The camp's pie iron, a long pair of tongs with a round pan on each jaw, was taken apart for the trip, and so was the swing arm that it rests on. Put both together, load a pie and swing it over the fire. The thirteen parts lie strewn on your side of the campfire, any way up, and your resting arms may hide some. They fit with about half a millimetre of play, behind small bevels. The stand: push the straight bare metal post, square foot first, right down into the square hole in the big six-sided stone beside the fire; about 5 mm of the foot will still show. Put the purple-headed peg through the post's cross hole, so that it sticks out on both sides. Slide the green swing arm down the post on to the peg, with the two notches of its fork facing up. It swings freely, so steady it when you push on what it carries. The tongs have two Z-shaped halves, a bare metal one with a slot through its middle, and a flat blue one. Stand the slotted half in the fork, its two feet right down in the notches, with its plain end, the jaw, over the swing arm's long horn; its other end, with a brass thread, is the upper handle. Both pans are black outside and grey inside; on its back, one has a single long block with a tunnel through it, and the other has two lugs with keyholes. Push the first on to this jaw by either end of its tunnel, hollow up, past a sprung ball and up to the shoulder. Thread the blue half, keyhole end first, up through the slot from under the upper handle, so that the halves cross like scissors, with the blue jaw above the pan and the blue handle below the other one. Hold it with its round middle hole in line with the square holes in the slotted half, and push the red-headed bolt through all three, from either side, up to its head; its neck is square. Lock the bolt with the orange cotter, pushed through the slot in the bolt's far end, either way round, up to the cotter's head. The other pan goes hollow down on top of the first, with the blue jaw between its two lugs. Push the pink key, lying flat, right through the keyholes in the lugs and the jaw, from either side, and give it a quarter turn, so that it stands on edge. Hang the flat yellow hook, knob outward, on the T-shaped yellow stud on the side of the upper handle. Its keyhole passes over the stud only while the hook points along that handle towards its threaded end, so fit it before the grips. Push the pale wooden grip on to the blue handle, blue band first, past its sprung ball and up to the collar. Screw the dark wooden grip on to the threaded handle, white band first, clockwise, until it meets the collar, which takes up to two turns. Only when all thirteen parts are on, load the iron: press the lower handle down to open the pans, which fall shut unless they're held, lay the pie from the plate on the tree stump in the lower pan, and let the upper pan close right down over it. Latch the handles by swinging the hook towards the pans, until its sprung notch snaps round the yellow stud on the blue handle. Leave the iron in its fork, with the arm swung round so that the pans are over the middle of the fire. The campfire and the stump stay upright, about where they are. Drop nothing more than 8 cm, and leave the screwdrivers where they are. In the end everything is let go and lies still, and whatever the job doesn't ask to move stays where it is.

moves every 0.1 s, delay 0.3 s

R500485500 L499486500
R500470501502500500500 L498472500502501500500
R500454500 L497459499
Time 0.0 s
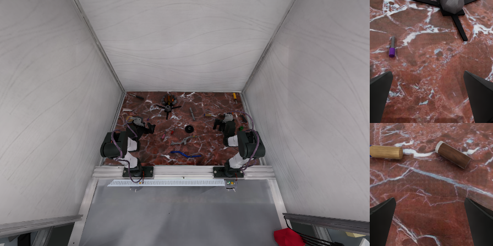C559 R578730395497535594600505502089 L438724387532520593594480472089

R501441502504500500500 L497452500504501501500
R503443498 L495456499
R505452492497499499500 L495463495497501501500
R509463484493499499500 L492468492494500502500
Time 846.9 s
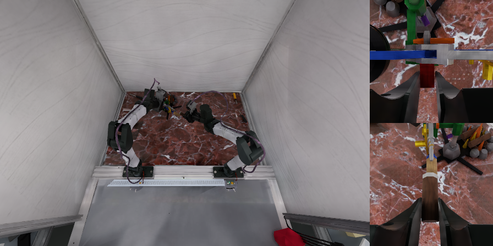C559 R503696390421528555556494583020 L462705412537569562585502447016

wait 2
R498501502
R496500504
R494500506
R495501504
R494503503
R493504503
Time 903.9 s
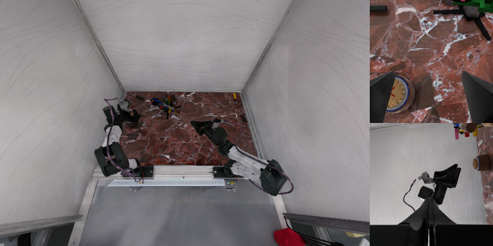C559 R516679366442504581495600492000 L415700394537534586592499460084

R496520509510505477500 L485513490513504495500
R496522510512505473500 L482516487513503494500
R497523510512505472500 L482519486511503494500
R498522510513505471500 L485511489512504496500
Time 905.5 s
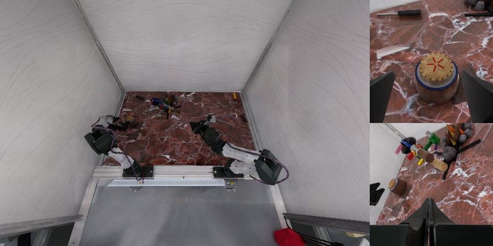C559 R516690372458507590574560530000 L392714390537504593593504463084

R506517506509505468500 L504505495498501497500
R506519506508505468500 L502502498
R507519505508505467500
R507518505508505467500
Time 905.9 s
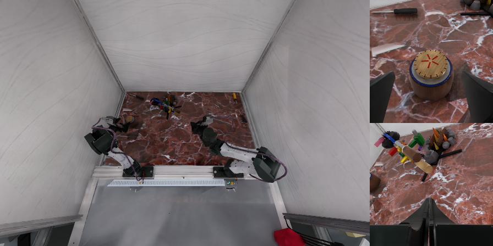C559 R517691373462508592586539532000 L393715389538505592593501462084

R508516504508505467500
R508515504507505468500
R508515503507505468500
R507514503506504468500
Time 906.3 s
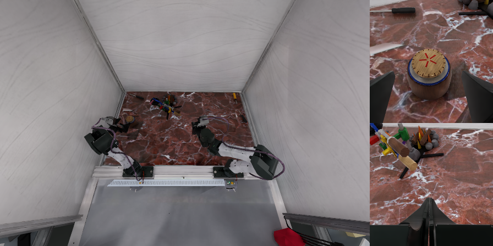C559 R519694374467509594594512532000 L394715388539505592592500461084

R507514502506504467500
R507513502506504467500 L499498500
R507512501506504467500 L499498500
R508512500505505467500 L499498501
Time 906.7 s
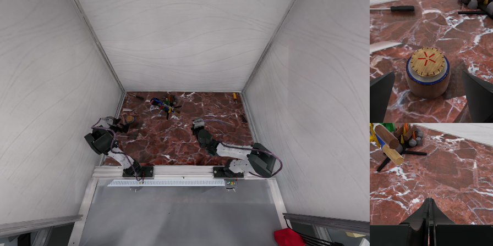C559 R521695374472509595594485529000 L394716388539505592592498461084

R508511500505505467500 L499498501
R507510499505505467500 L499498501
R507510499505505466500 L499498501
R507509498504504466500 L499498501
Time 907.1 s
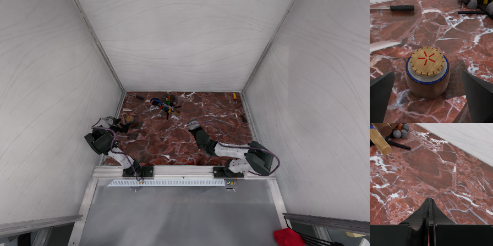C559 R522695375476510597587458526000 L394716388539506592592498461084

R506508497504504466500 L499498500
R506507497504505467500 L499498501
R505508496503505466500 L499498501
R505508496503505466500 L499498500
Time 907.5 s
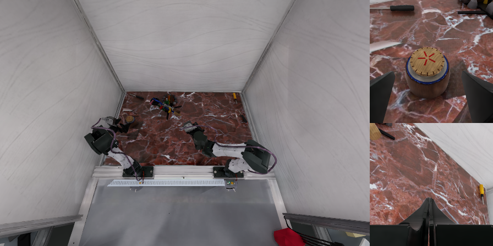C559 R524695374481509598573435520000 L394716388539506592592498461084

R505507495503505466500 L499498500
R504506494502505466500 L499498500
R503506494502505466500 L499498500
R502505494502505466500 L499498500
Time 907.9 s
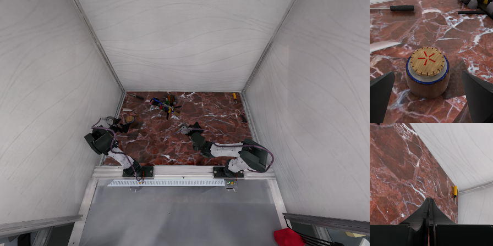C559 R525694373486509599553417515000 L394716388539506592592498461084

R502506494502505466500
R491505499501505466500
R479502504502506467500
R468502512501506475500
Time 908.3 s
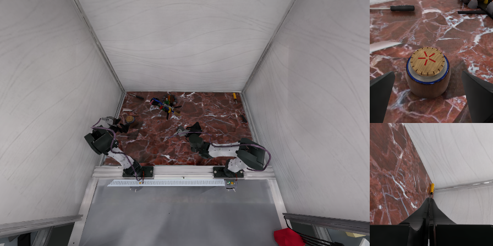C559 R525693372491508599529405511000 L394716388539506592592498461084

R464506517501506481500
R465509519500506486500
R465513520500506490500
R465517521500506491500
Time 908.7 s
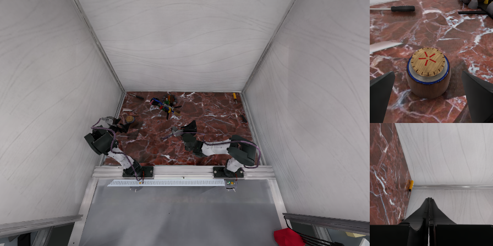C559 R518690375496507600506400507000 L394716388538505592592499462084

R464520521500505492500
R477521515499505493500
R479525515499505492500
R479528516498505492500
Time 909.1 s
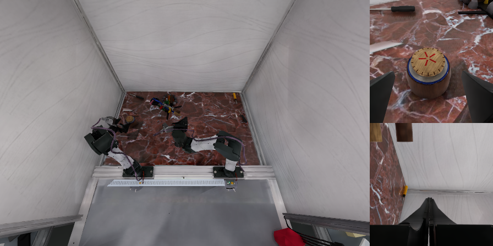C559 R504689381499505600502400505000 L394716388538505592592499462084

R474530519498505492500
R476534517498504492500
R482534512498504492500
R487533509497503492500
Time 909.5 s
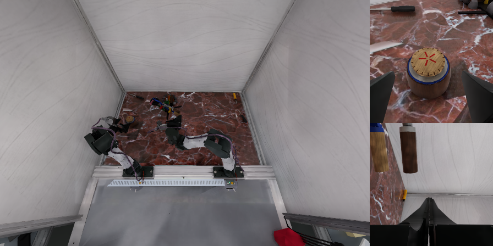C559 R495691386501503600501400503000 L394716388538505592592499462084

R490530508498503493500
R494526506498503494500
R496526505498503494500
R497527504497503494500
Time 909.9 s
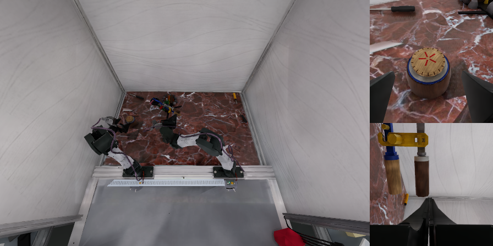C559 R487695389502503600499400503000 L394716388538505592592499462084

R497527505497503494500
R496528505497503494500
R496530505497503494500
R498532504497503493500
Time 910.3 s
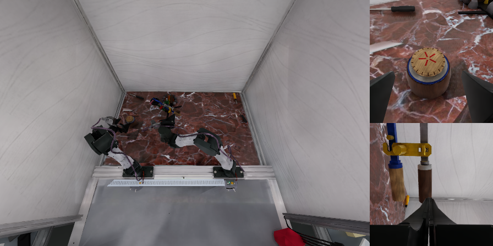C559 R485696391502502600500400502000 L394716388538505592592499462084

R500530503497503493500
R503528502497503493500
R503524502497503494500
R504523502497503494500
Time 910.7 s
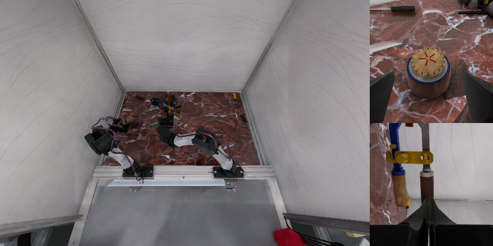C559 R483697391502502600500400502000 L394716388538505592592499462084

R504523502497503494500
R504523501497503494500
R503517501498502495500
R502509500499501497500
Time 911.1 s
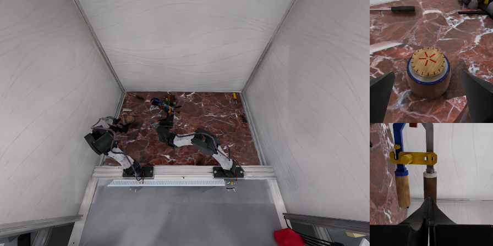C559 R482699392502503600499400503000 L394716388538505592592499462084

hold
R501498499
R500498500
hold
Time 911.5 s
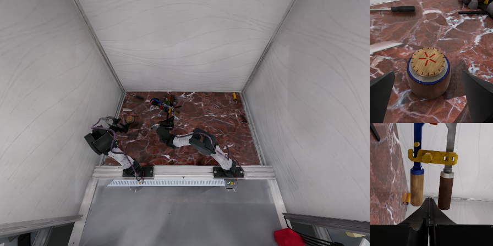C559 R483704392505505600494400505000 L394716388538505592592499462084

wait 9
R502500485499498501538
R503501470498495501538
R504502466497495501531
R503494470497492505500
R501487478497490510500
R506489485496488511500
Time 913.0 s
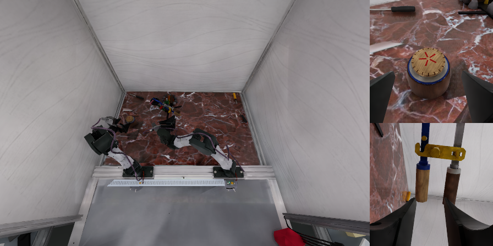C559 R485707390504506600491401507037 L394716388538505592592499462084

R505492488495486511500
R509493494494483515500
R514493500493481518500
R518493502492478521500
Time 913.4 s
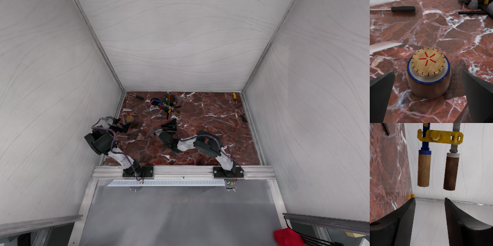C559 R488705383496509600496400509038 L394716388538505592592499462084

R517491504492477522500
R513491502492476523500
R507492498492474523500
R504493496492474522500
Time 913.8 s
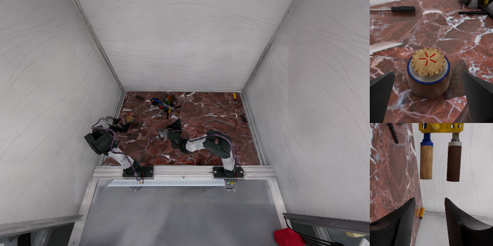C559 R494705383479514597505401516038 L394716388538505592592499462084

R504493495492474521500
R504492494492474521500
R504492493492473521500
R504491492492473521500
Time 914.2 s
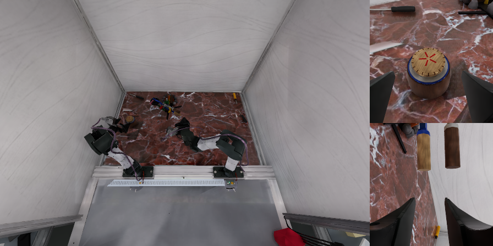C559 R502704384459517590517405526038 L394716388538505592592499462084

R503490491492472521500
R502489489492472521500
R501489487493472521500
R493485494494471520500
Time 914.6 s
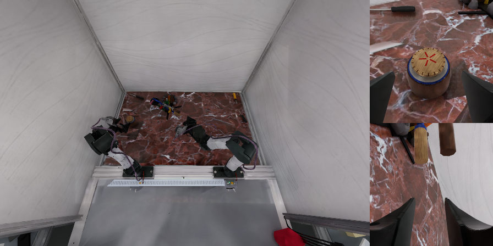C559 R510704386440516578527412539038 L394716388538505592592499462084

R485481500495470520500
R472482502497474516500
R464486502499479511500
R463489499500484507500
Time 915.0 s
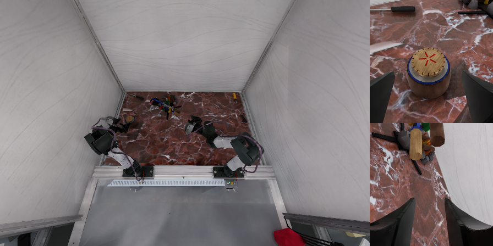C559 R514702387426510566533419549038 L394716388538505592592499462084

R467491497500488505500
R473493496500491504500
R479496499500494503500
R484498501499497502500
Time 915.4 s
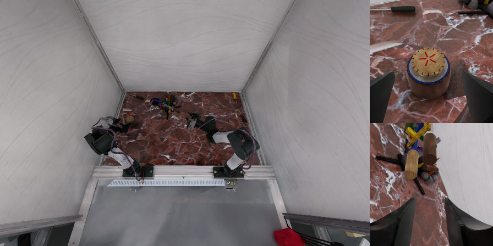C559 R508699391416503555533423555038 L394716388538505592592499462084

R486498503
R486497504499499502500
R487499505
R488501505498500501500
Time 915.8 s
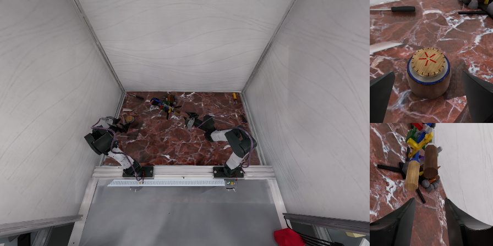C559 R505699392415502552532423555038 L394716388538505592592499462084

R490502503
R491502500
R492503499
R492503498
